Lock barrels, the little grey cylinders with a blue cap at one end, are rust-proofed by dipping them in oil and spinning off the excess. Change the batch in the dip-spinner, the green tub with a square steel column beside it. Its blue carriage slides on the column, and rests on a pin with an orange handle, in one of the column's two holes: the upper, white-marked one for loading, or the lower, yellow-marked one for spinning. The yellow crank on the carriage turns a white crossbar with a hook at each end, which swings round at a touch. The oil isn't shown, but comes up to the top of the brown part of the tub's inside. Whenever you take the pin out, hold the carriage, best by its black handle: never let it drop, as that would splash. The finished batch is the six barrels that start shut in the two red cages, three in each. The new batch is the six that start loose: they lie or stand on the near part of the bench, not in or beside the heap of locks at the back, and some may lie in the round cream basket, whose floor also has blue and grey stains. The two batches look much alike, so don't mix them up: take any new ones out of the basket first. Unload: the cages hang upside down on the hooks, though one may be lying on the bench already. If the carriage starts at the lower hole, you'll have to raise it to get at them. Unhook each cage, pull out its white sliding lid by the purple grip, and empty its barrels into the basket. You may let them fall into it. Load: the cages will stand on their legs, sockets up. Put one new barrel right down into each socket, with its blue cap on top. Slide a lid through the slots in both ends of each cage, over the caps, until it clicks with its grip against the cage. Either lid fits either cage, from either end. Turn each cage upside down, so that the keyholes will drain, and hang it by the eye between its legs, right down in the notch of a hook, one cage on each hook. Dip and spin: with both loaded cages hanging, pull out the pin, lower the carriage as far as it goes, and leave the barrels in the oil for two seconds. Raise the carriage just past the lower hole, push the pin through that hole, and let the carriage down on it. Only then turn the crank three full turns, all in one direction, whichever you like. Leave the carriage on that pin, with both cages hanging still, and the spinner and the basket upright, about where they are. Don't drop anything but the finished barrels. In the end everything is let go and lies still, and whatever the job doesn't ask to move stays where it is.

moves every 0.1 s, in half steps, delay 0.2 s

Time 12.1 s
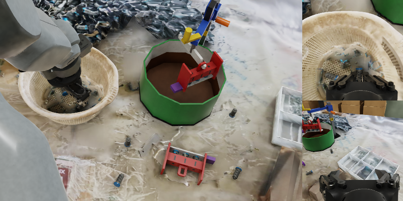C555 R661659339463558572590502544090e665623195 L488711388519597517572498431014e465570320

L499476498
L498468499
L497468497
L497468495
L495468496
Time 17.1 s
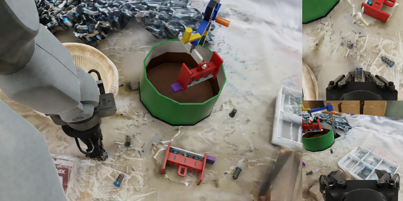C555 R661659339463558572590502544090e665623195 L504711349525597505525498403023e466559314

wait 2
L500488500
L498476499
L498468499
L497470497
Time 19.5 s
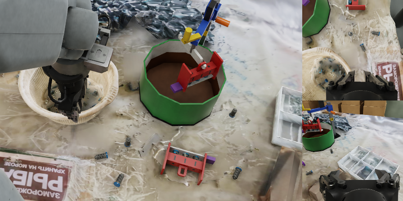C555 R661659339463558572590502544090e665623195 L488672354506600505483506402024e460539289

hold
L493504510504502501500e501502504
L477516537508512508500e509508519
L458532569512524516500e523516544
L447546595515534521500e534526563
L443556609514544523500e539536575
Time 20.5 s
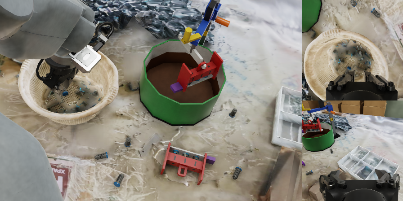C555 R661659339463558572590502544090e665623195 L475685381491598520442512419024e469547306

L496566551493548517500e542556557
L499554533494536513500e532546542
L501534519496522507500e520530524
L498516508499508504500e507512510
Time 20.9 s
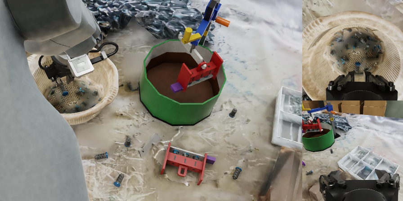C555 R661659339463558572590502544090e665623195 L473698394487596523415501447024e478558318

L497504503
hold
hold
hold
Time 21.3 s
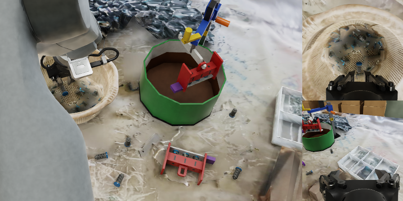C555 R661659339463558572590502544090e665623195 L473701396486596523412498453024e480561321

L500514500
L498526501
L498530506e461534506
L498528508e451536505
L502530509501500496500
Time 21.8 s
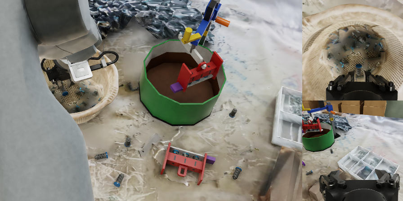C555 R661659339463558572590502544090e665623195 L473704396485596523412498453024e479563322

L502528507
L496520505
L497514503e471522498
L499506504500500500476e472516496
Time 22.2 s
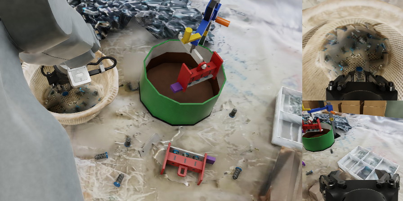C555 R661659339463558572590502544090e665623195 L473710397486596523411499454024e473569323

L502504501501500498476
L504502501500502500485
L501502498498500499487
L501502498498500499487
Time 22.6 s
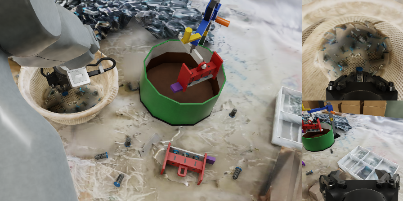C555 R661659339463558572590502544090e665623195 L472711398486596523411499454014e470571323

L500502500500500500487
L501490498
L503478497
L503468497
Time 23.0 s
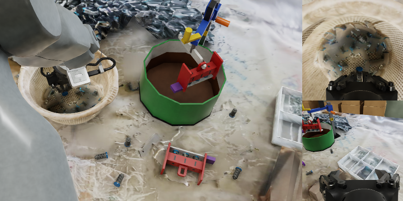C555 R661659339463558572590502544090e665623195 L472711398486596523411498454014e470571322

L503468497e476486483
L503470497e472490482
L505470497
L505468497
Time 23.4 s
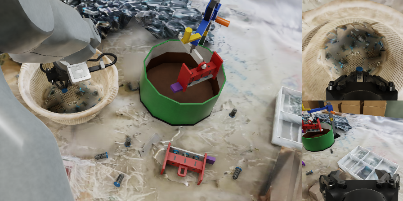C555 R661659339463558572590502544090e665623195 L472705397486596523411498454014e468568320

L503468497
L503480497
L502492499e487500494
Le488506497
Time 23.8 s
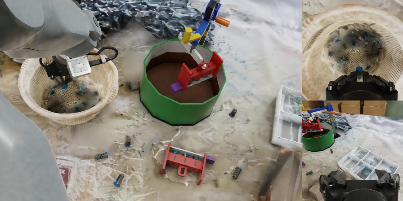C555 R661659339463558572590502544090e665623195 L473699396486596523411498454014e466565318

hold
hold
hold
hold
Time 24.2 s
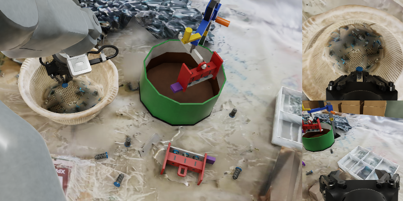C555 R661659339463558572590502544090e665623195 L473699396486596523411498454014e465564317

L511494505502500501490e504498501
L540472521509500505490e512490501
L581444537519502507490e527480501
L621416542527502508490e538468498
L639400530531500509490e545462496
L646394512531500507490e547462494
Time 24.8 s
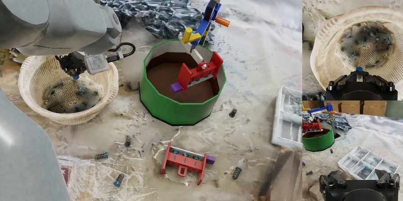C555 R661659339463558572590502544090e665623195 L483691401482593532412499453014e468562317

L641398494530500504490e548464493
L622412480524498503490e544468491
L595434472516498500490e535476493
L557458481510500501490e520484495
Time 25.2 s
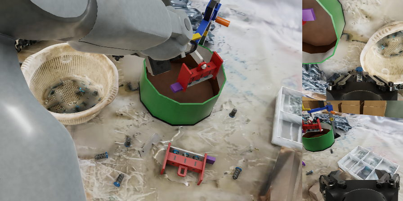C555 R661659339463558572590502544090e665623195 L510671404476583551412505452014e477556316

L523482492e509492496
L504494499
hold
hold
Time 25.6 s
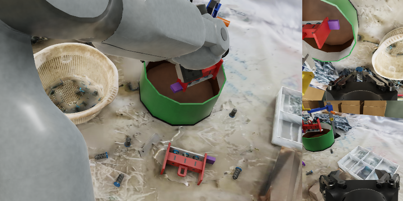C555 R661659339463558572590502544090e665623195 L520664400476579556413507452014e481553316

hold
hold
L502532471494500498490e492514508
L509608401478502496490e470550525
L518682310460506493490e448592544
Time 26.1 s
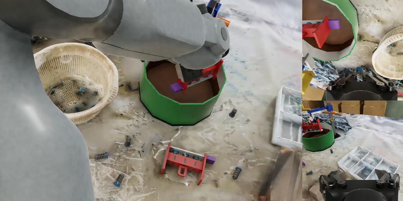C555 R661659339463558572590502544090e665623195 L520664400476579556413507452014e480555316

L526700250451510490490e440616545
L530658251453510489490e443612534
L524592324469506491490e462580518
L513536423487504494490e482536505
